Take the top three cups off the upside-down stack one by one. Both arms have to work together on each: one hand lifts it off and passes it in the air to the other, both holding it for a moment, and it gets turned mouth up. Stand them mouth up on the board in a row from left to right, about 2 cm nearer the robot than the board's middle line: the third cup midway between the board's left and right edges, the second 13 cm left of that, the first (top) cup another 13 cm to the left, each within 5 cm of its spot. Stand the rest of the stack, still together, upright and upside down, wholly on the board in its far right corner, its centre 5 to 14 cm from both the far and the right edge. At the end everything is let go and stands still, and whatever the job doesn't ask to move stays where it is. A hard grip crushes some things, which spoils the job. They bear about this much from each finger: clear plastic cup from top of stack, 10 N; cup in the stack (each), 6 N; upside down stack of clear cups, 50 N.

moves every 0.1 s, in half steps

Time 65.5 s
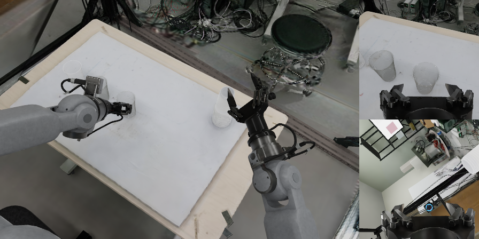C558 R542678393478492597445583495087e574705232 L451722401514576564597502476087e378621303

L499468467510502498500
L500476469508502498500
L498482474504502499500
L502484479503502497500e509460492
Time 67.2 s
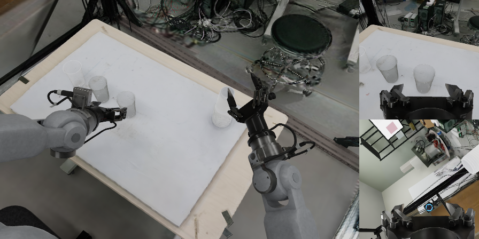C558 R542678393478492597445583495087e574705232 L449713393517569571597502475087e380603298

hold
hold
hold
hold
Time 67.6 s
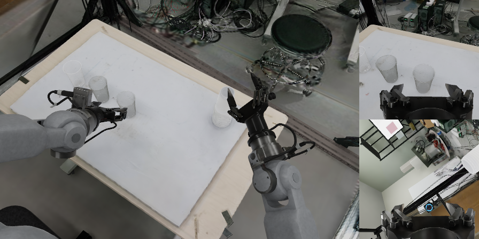C558 R542678393478492597445583495087e574705232 L449713393517569571597502475087e380603298

hold
hold
hold
hold
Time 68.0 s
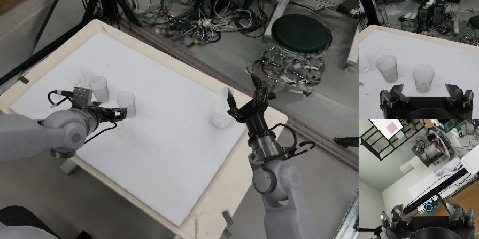C558 R542678393478492597445583495087e574705232 L449713393517569571597502475087e380603298

hold
hold
hold
hold
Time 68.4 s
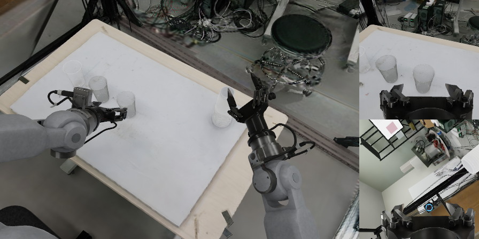C558 R542678393478492597445583495087e574705232 L449713393517569571597502475087e380603298

done
